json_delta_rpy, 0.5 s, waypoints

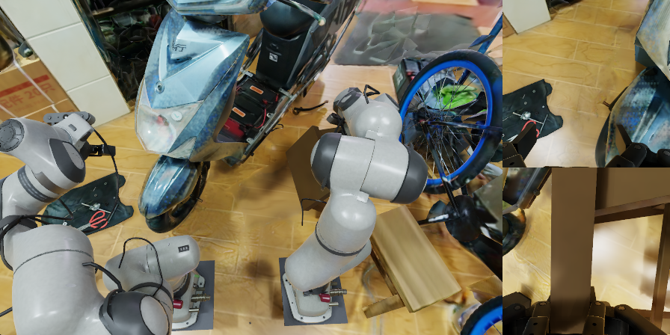R 434 -329 370, -7 50 -87, 15 -85 -50, 34. L 344 450 584, 46 -2 -89, 1 -100 3, 88. Camera -172 -17 1348, 50 -2 -86, -4 -100 0

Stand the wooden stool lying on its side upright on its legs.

{"right": {"position": {"x": 33.6, "y": 64.4, "z": -122.0}, "rotation": {"roll": -33.2, "pitch": -6.6, "yaw": -5.5}, "grip": 0.00}}
